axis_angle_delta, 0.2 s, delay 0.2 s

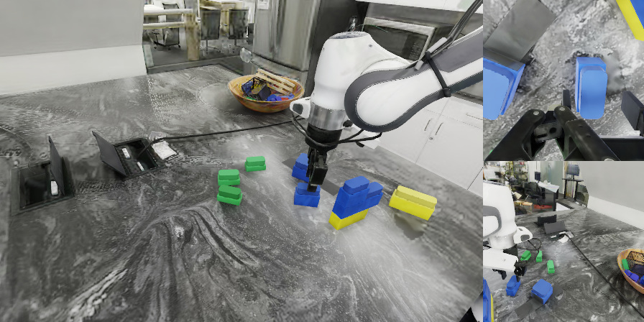R 497 30 75, 0 0 -100, -41 91 0, 56. Camera 375 574 499, 43 -70 -57, -84 -55 4

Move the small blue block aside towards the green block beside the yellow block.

position: 0.2 0.0 -2.5; rotation: 0.11 0.99 -0.09 0.2; gripper: 5.5
